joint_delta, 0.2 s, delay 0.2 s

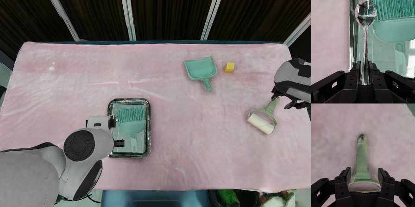R joints -20 27 -4 -116 3 142 -31, 545 -496 82, -1 0 -100, -64 -77 0, 48. L joints 116 -5 -127 -170 10 185 -71, 360 179 57, 22 2 -98, 6 -100 0, 13. Camera 204 -6 833, 39 2 -92, 3 -100 -1

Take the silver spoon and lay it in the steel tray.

R495530503520503516490501 L492494506506494504503487
